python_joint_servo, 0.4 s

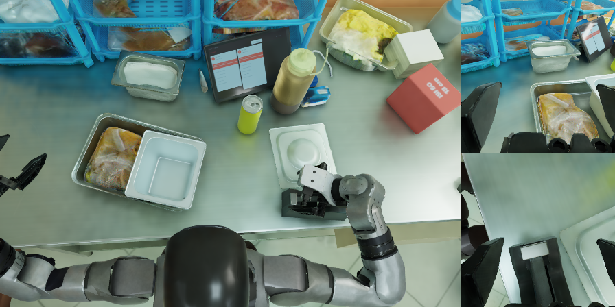R joints 11 -78 -38 -29 35 43 81, 191 -203 99, 20 56 -80, 95 -31 2, 81. L joints 0 82 69 16 -32 58 -84, 234 353 241, 86 -45 -26, -45 -89 7, 81. Camera -5 5 862, 35 -7 -93, -1 -100 7
right.servo_j([0.187, -1.370, -0.670, -0.505, 0.604, 0.752, 1.411])
right.gripper.move(0.081)
left.servo_j([-0.009, 1.439, 1.210, 0.272, -0.558, 1.018, -1.459])
left.gripper.move(0.081)

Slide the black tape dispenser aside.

right.servo_j([0.283, -1.426, -0.685, -0.515, 0.631, 0.650, 1.419])
